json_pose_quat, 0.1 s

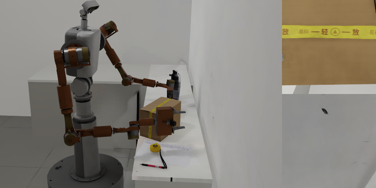R 661 -276 188, 97 26 -1, 0 -3 -100, 84. L 588 136 115, 1 -100 0, -1 0 100, 84. Base. Head -10 50. Camera 574 -1908 934, -9 94 -34, 100 9 0
{"right": {"position": [0.661, -0.276, 0.188], "rotation": [0.553, -0.569, 0.423, -0.437], "gripper": 0.084}, "left": {"position": [0.588, 0.136, 0.115], "rotation": [0.708, 0.706, -0.003, 0.007], "gripper": 0.084}, "base": [0.000, 0.000, 0.000], "head": [-0.174, 0.870]}

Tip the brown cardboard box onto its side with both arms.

{"right": {"position": [0.619, -0.286, 0.165], "rotation": [0.550, -0.585, 0.405, -0.438]}}
